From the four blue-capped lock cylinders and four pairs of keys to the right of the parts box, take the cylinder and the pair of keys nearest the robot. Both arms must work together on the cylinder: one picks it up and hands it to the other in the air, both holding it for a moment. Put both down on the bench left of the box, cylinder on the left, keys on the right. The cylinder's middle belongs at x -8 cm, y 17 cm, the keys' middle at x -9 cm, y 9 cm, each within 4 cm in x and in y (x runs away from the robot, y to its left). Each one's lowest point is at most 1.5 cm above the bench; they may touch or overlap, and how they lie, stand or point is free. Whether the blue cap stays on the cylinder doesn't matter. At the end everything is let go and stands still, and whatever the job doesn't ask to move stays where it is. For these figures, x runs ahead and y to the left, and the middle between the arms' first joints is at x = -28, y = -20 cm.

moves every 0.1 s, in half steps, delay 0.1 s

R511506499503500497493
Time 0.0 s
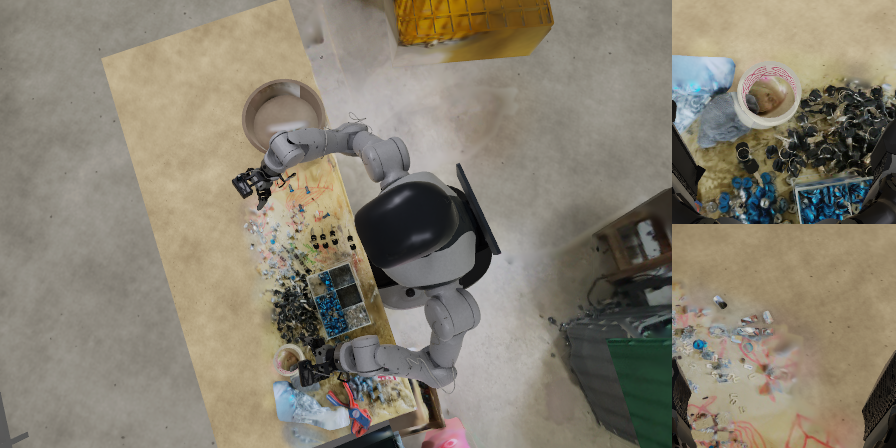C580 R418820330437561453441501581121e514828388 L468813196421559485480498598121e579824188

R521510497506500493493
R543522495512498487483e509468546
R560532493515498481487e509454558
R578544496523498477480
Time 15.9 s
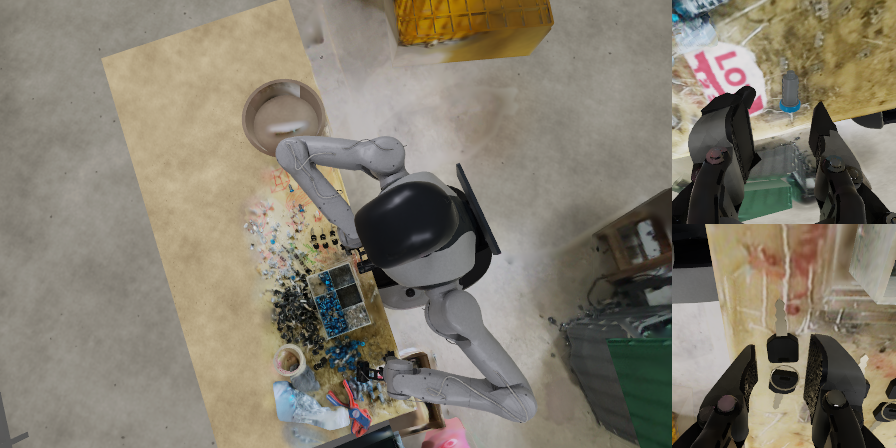C580 R514866291504599489406500466033e465784358 L543858185498600500503500600035e622778178

R498504499 L469424436499498529500e538500535
R500502500 L468426423500498533500
R499502502500500500467 L467426415499496535500
R499502502500500500467e498484493 L465424414499496537500
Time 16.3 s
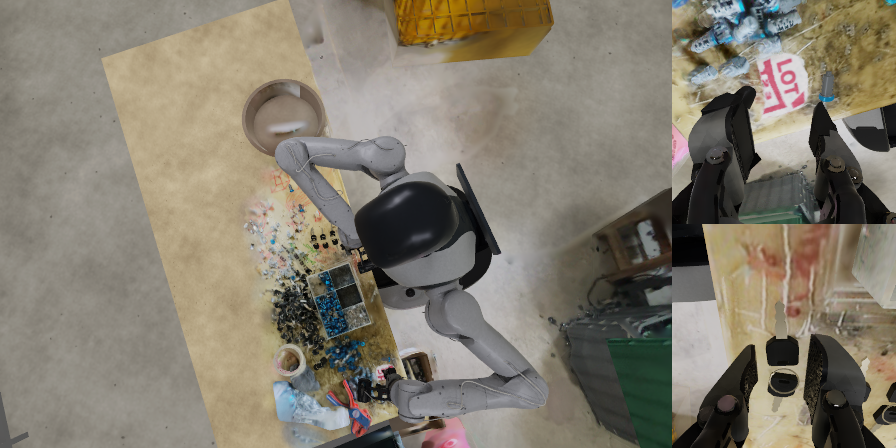C580 R514867291503599490406500466027e464783356 L538844173478598501504500600035e628781185

R498502501500500500479e496482491 L466432423500496533500e510504511
R498502501500500500480 L471440430501496529500e503500503
R498502501502500501480 L482458450501498521500
L486470465500498515500
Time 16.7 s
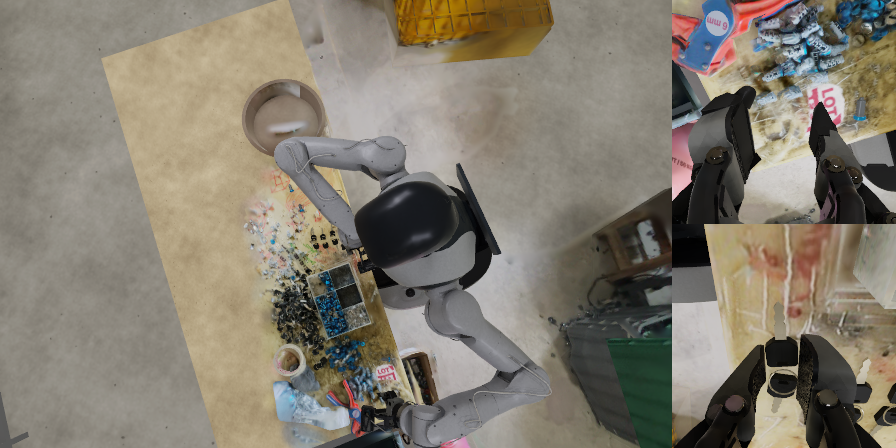C580 R514867291504599489406500466021e464780355 L532831158458591501503500600035e630783188

L494484484500500506500
L497492495
L498496501
hold
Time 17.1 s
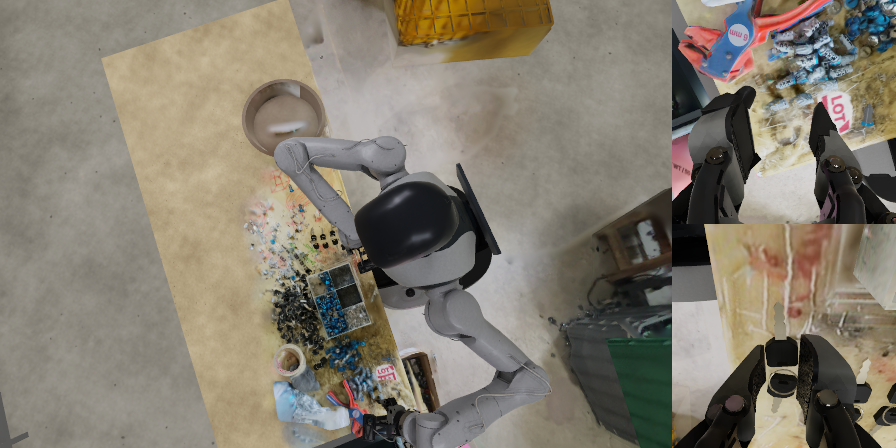C580 R514867291504599490406500466021e464780355 L531829155454589501502500600035e630783188

hold
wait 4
R496494499
R494486498
R490468489498502499490
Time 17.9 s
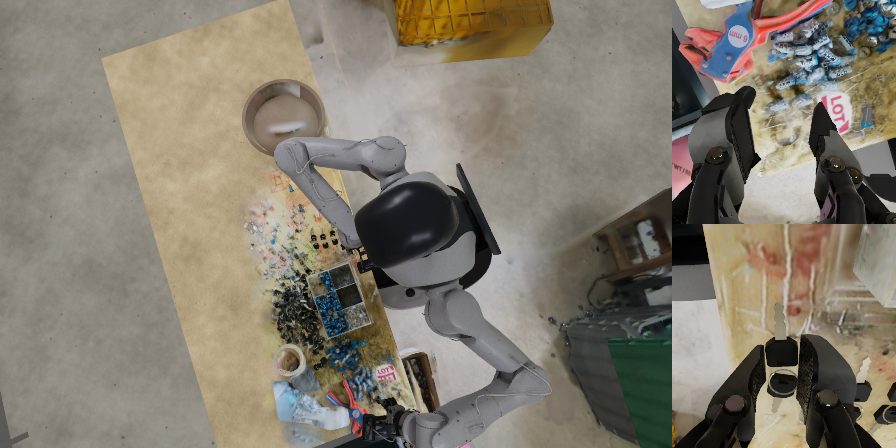C580 R514867291504599490406500466021e464780355 L530828155454589501503500600035e630783187

R490456483499504498490
R491442463497512495490
R491436446498518493490
R500438421496522493490e496478451
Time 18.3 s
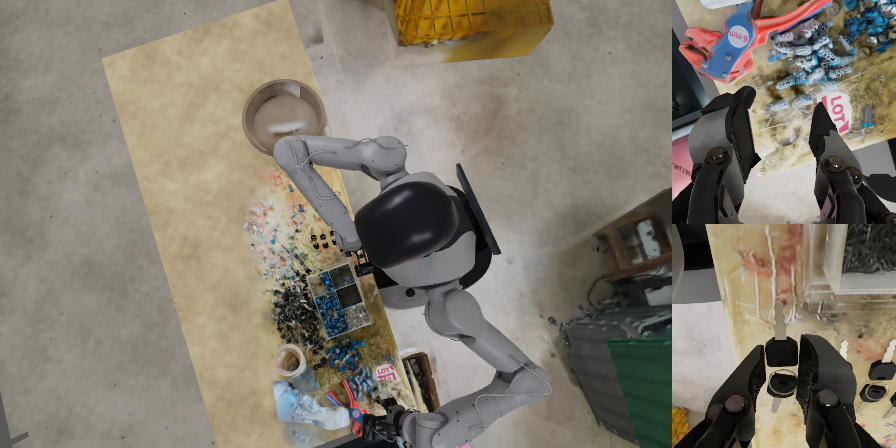C580 R513858287506599490404504472021e464777354 L530828155454589501503500600035e630783187

R510446406494526490490e497484433
R520460394494524490490
R527470391495524488490
R539484390497522487490
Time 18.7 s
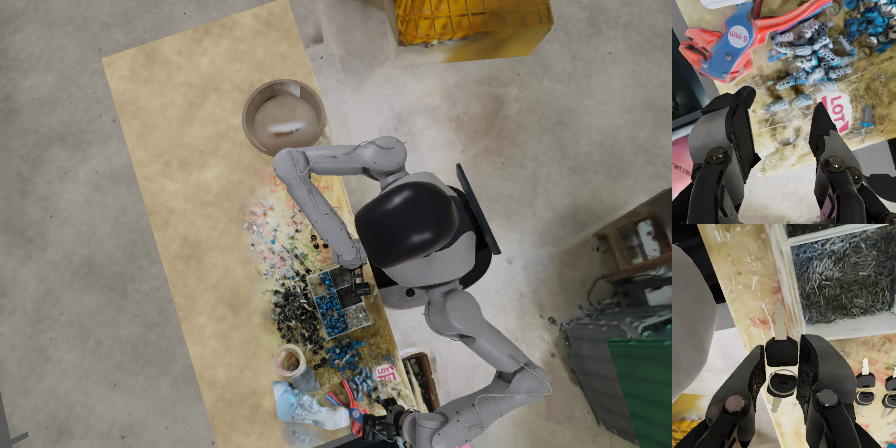C580 R514848269511598487401510491021e464776341 L530828155454589501503500600035e630783187

R544492387497520489490
R546496386497520489490
R548496389497520489490
R548496389497520489490
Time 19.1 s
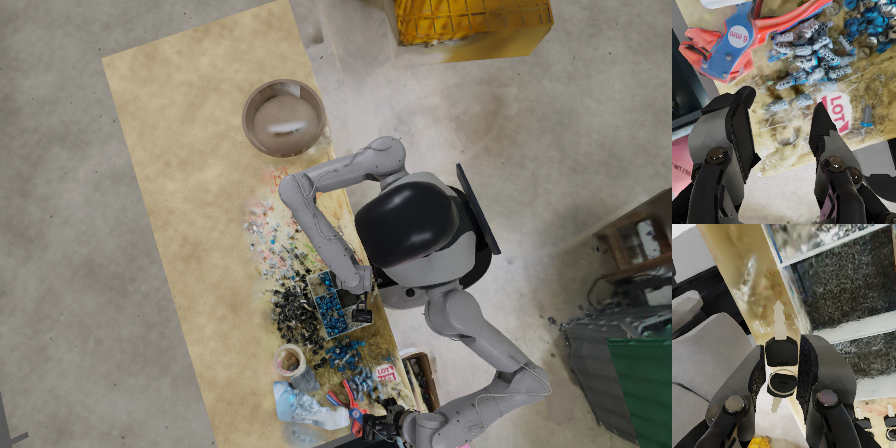C580 R521847247516597483402517507021e468781323 L530828155454589501503500600035e630783187

R548494389497520487490
R547498390497520487490
R547502390497520489490
R547514399498514491490
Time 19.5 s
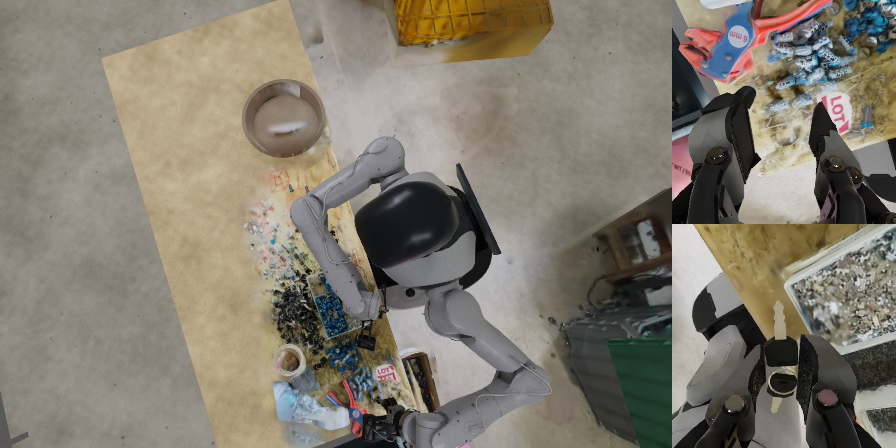C580 R529847225520596478405525522021e478785307 L530828155454589501503500600035e630783187

R546524404500510494490
R538544425499506496490
R534556443
R523558467
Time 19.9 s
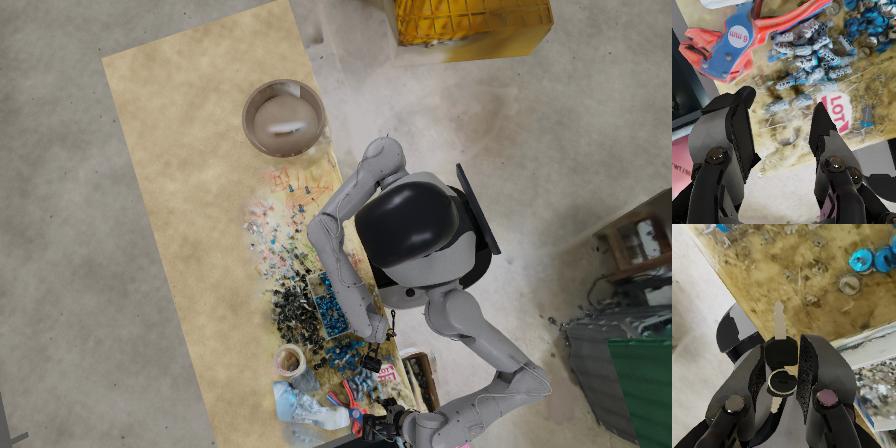C580 R536853207522595476408528528021e490790295 L530828155454589501503500600035e630783187

R517552482
R514542495
R517532498503502495490
R511518499e521540506
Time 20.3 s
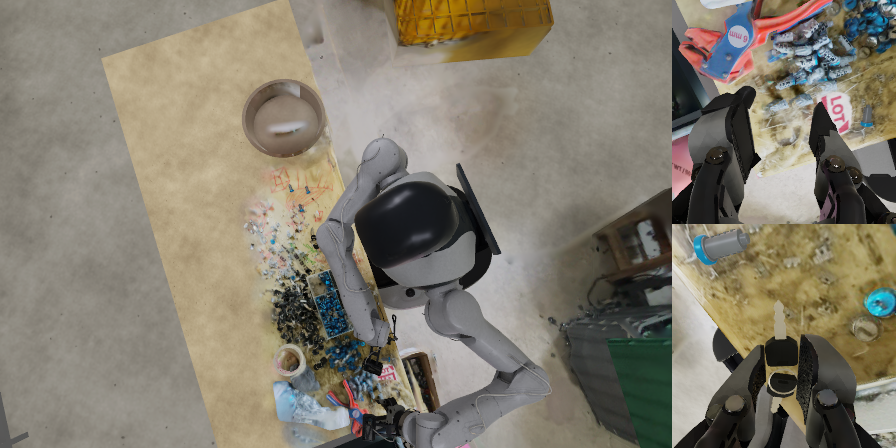C580 R538863204520595475408527528021e497799293 L530828155454589501503500600035e630783187

R510510501
R509502498
R507500498
R503498497
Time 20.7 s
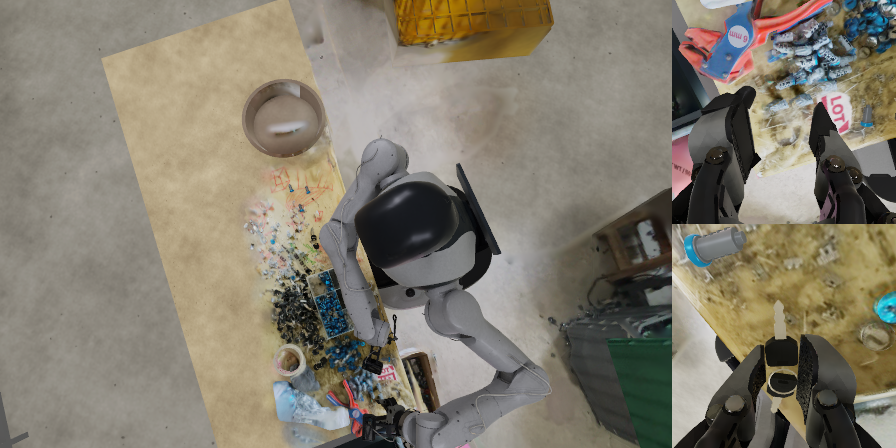C580 R539865204522595475408528529021e499804294 L530828155454589501503500600035e630783187

R504498499
hold
hold
R502498501500500500514
R502500501500500500513
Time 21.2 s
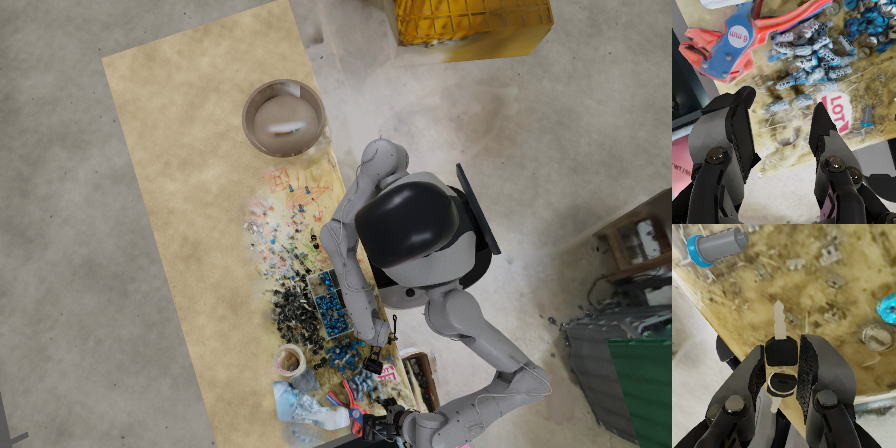C580 R539865204522594475409529528022e500805294 L530828155454589501503500600035e630783187

R502500501500500500511
hold
hold
hold
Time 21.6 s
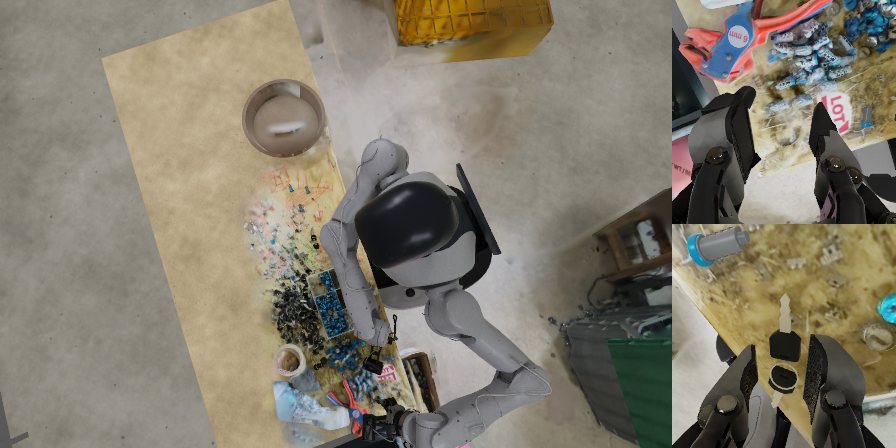C580 R539865204522594475409529528033e499804294 L530828155454589501503500600035e630783187

hold
R500498500
R500496500
R495482503
R492468506
R480444511
R474428514
R463416513
